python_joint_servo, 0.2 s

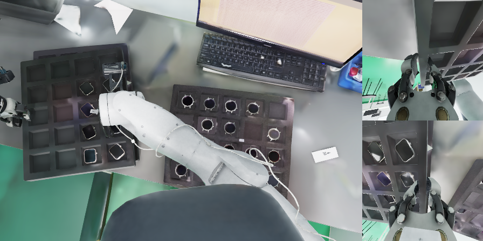R joints -31 -110 33 -49 -52 52 66, 481 160 88, 35 14 -93, 8 -99 -12, 20. L joints 10 -39 -1 -45 -11 -6 -77, 457 473 85, -7 -16 -98, 9 -98 16, 21. Camera 191 4 994, 24 -2 -97, -7 -100 0
right.servo_j([-0.538, -1.914, 0.568, -0.852, -0.914, 0.903, 1.157])
right.gripper.move(0.020)
left.servo_j([0.180, -0.677, -0.021, -0.778, -0.196, -0.107, -1.338])
left.gripper.move(0.021)

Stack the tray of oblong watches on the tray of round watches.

right.servo_j([-0.526, -1.908, 0.562, -0.869, -0.918, 0.909, 1.171])
right.gripper.move(0.000)
left.servo_j([0.171, -0.672, -0.024, -0.783, -0.197, -0.108, -1.341])
left.gripper.move(0.000)
